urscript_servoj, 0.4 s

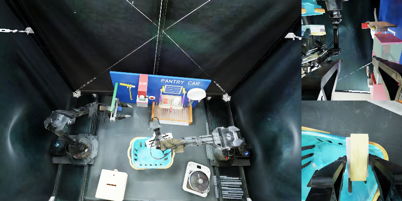R joints 5 16 -10 -21 83 80, 34 -23 188, 37 4 -93, 29 -95 8, 36. L joints 67 1 52 -101 73 -37, 204 155 206, -9 -99 -9, 100 -9 0, 53. Camera -231 66 1244, 45 -4 -89, 1 -100 5
servoj([0.0819, 0.2823, -0.1730, -0.3733, 1.4539, 1.3981]) # right
rq_move(106) # right
servoj([1.1708, 0.0152, 0.9041, -1.7605, 1.2775, -0.6518]) # left
rq_move(35) # left

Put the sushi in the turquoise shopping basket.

servoj([0.1499, 0.4157, -0.3585, -0.3750, 1.5924, 1.5663]) # right
rq_move(255) # right
rq_move(34) # left
